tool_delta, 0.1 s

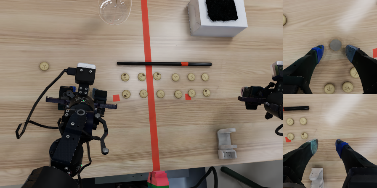R 452 608 166, 0 87 50, 100 0 0, 33. L 2 689 160, 3 84 55, 100 1 -7, 44. Camera 701, 22 95 22, 97 -23 0

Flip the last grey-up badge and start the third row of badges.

R500500500500500500500 L501504504499500501468
